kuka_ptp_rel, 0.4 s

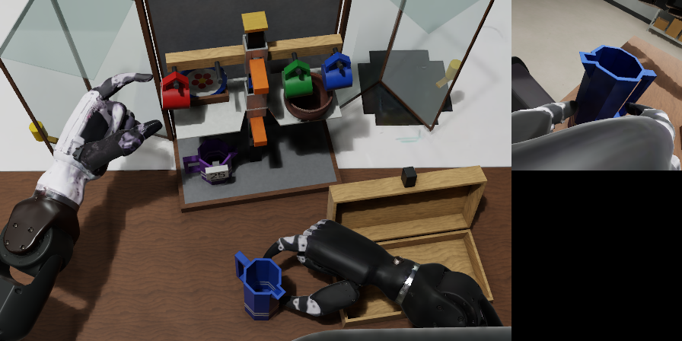R joints -19 -16 21 -10 -20 -7 37, 342 29 80, -38 85 -36, 82 49 30, 47, tips -26 85 165, -28 153 171, -36 102 114, -47 103 106, -63 105 95. L joints -30 39 -25 1 -56 3 7, 517 186 228, 17 -92 36, 97 22 11, 55, tips 15 97 155, 12 171 153, 27 113 100, 43 111 100, 65 111 101. Camera 97 54 858, 46 0 -89, 1 -100 0

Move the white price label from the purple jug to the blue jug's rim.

R: PTP_REL {A1 -0.60, A2 -1.72, A3 -1.92, A4 -9.49, A5 2.36, A6 8.79, A7 4.65}
R: GRIP(60.4)
R: SET_thumb({thumb_x 0.1, thumb_y -1.6, thumb_z 0.4})
R: SET_index({index_x 0.1, index_y 3.2, index_z -0.2})
L: GRIP(58.0)
